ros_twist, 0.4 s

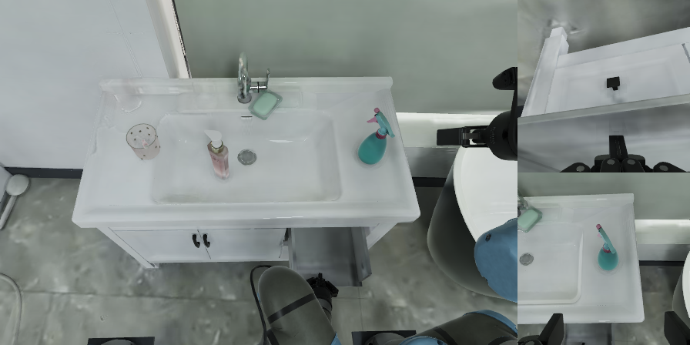R 378 -389 431, 51 1 -86, 0 -100 -2, 87. L 282 -247 -355, 68 -19 -71, 26 96 0, 0. Camera 36 0 972, 46 -2 -89, -2 -100 1

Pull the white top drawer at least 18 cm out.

right_twist: {linear: {x: 0.000, y: 0.000, z: 0.000}, angular: {x: 0.00, y: 0.00, z: 0.00}}
right_gripper: {position: 0.088}
left_twist: {linear: {x: 0.000, y: 0.002, z: -0.008}, angular: {x: 0.00, y: 0.00, z: 0.00}}
left_gripper: {position: 0.000}
